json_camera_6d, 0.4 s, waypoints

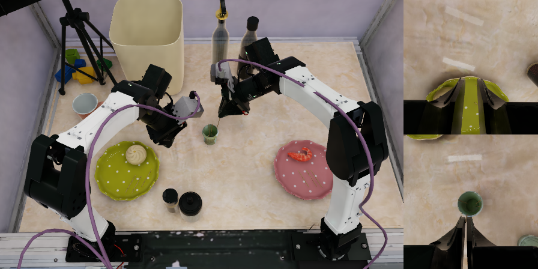R 54 -62 942, -81 34 47, -1 -81 58, 1. L -94 18 944, 43 37 82, 36 76 -53, 13. Camera 953, -1 -48 -88
{"right": {"position": [0.054, -0.062, 0.942], "rotation": [-0.582, -0.468, -0.665, -0.009, -0.814, 0.580], "gripper": 0.001}, "left": {"position": [-0.094, 0.018, 0.944], "rotation": [0.824, -0.531, -0.199, 0.364, 0.764, -0.532], "gripper": 0.013}}

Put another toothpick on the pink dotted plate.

{"right": {"position": [0.128, -0.030, 0.914], "rotation": [-0.649, -0.623, -0.436, 0.405, -0.768, 0.496], "gripper": 0.000}, "left": {"position": [-0.015, -0.028, 0.947], "rotation": [0.670, -0.334, -0.663, -0.189, 0.787, -0.587], "gripper": 0.013}}
